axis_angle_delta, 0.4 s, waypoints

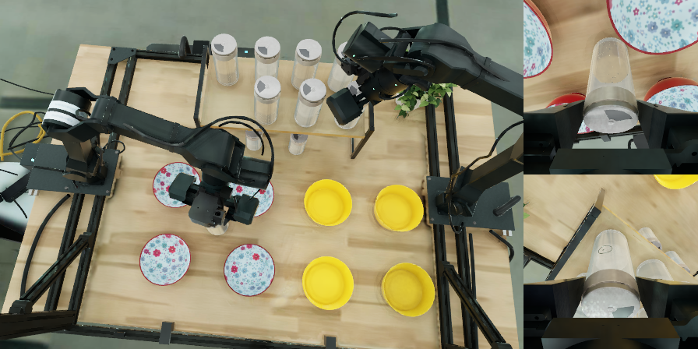R 151 -166 237, 24 20 -95, -62 78 0, 56. L -104 127 107, -40 10 -91, -25 -97 0, 56. Camera -272 15 926, 32 1 -95, 8 -100 2

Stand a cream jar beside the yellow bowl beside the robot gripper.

right position: 0.1 0.1 0.0; rotation: 0.76 -0.60 0.25 0.3; gripper: 1.4
left position: 0.0 -0.1 -0.2; rotation: 0.01 -0.38 -0.93 0.2; gripper: 8.0
